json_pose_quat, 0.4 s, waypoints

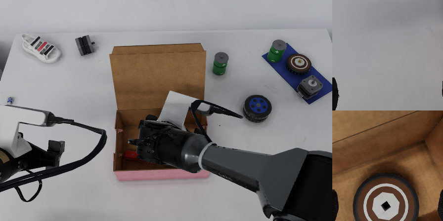R 309 -6 61, 48 -16 -86, -34 -94 -1, 83. L 232 269 168, 61 -5 -79, -14 -99 -4, 88. Camera 5 1 706, 49 2 -87, 1 -100 -2
{"right": {"position": [0.309, -0.006, 0.061], "rotation": [0.040, 0.950, -0.170, 0.259], "gripper": 0.083}, "left": {"position": [0.232, 0.269, 0.168], "rotation": [0.003, 0.944, -0.072, 0.321], "gripper": 0.088}}

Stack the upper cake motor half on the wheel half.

{"right": {"position": [0.309, -0.026, 0.131], "rotation": [0.023, 0.957, -0.105, 0.268]}, "left": {"rotation": [-0.001, 0.946, -0.069, 0.317]}}
